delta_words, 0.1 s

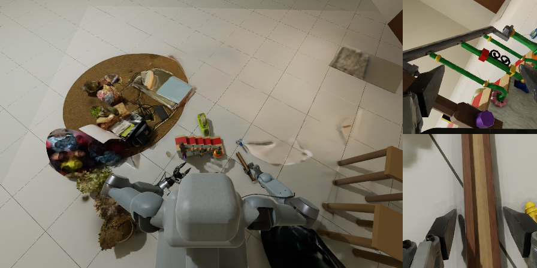R 426 1436 314, -17 86 48, 90 -7 44, 53. L -79 1211 279, 74 -9 66, 39 86 -32, 80. Camera 1453, 2 91 41, 100 -2 0

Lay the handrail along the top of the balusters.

R right 1 down 1 near 1 tipaway 0 close 40 L right 0 open 1
